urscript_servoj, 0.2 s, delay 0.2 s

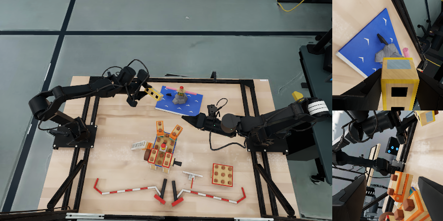R joints 8 72 33 28 27 75, 25 -64 239, 33 93 -17, 27 -26 -93, 54. L joints 36 82 49 -8 5 -102, 218 118 156, 36 -66 -66, 55 -42 72, 31. Camera -307 13 1034, 42 1 -91, 2 -100 0
servoj([0.1411, 1.2497, 0.5751, 0.4909, 0.4649, 1.3006]) # right
rq_move(81) # right
servoj([0.6348, 1.4240, 0.8534, -0.1465, 0.0896, -1.7791]) # left
rq_move(155) # left

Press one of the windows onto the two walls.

servoj([0.1414, 1.2645, 0.5519, 0.5621, 0.5073, 1.3582]) # right
rq_move(84) # right
servoj([0.6054, 1.4274, 0.8063, 0.0349, 0.0812, -1.7225]) # left
rq_move(255) # left
